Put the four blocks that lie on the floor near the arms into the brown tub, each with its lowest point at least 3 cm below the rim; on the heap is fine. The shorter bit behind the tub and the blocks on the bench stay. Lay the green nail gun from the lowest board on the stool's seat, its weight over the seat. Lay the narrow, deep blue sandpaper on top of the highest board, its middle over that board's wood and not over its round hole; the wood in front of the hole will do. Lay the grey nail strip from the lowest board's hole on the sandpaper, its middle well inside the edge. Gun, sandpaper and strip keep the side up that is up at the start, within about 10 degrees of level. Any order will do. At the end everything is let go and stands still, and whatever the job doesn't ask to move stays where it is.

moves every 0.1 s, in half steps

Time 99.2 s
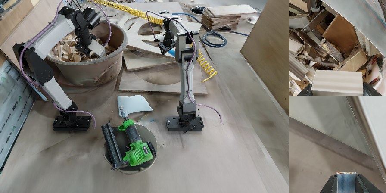C550 R527662481487596523573494568014 L417627435482591539463530412035

R556462540514526502490 L483512584497498500490
R557470541513526501490 L481516583494496500490
R557476541513526501490 L481518583494496500490
R557484541511526499490 L484524580494496500490
R560484541511526499490 L484530577494494500490
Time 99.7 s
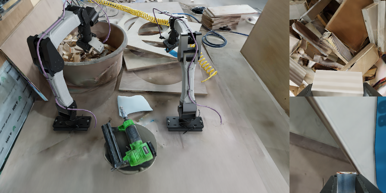C550 R535661486488596527581494558014 L411634449477593529468521407035

R560486547510526498490 L484534574493494502490
R561490545511526497490 L485538576493494502490
R556496540508524497490 L487542567492496503490
R551502530506522497490 L491542557490498502490
R542498531506518497490 L496532543493498502490
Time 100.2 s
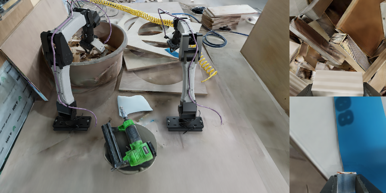C550 R543665491491596528587494549014 L407644461473594519473512404035

R537498525506516497490 L499526534493500502490
R534498523506514497490 L500522524493500502490
R529496519504512496490 L501520520494500500490
R531496520504512496490 L499520516493500502490
R528492520506512497490 L501514511
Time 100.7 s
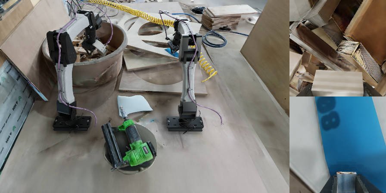C550 R545669493492596526588495547014 L406650465472595515474507404035

R528492514504510496490 L503510511
R526492513504510496490 L502510510496502502490
R526494513504510496490 L503512511
R526496513504510496490 L502516513494502500490
R526494513504510496490 L502512510
